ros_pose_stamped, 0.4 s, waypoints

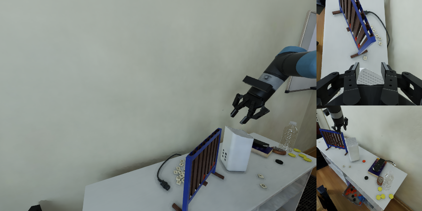R 467 11 299, 26 40 -88, 96 2 29, 41. Camera 111 525 503, 90 -34 -28, -36 -93 0
pose: {position: {x: 0.4673, y: 0.0111, z: 0.2988}, orientation: {x: -0.658, y: -0.712, z: -0.240, w: 0.041}}
gripper: {position: 0.0414}

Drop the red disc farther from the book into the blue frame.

pose: {position: {x: 0.5166, y: -0.0917, z: 0.2854}, orientation: {x: -0.369, y: -0.907, z: -0.194, w: -0.048}}
gripper: {position: 0.0415}
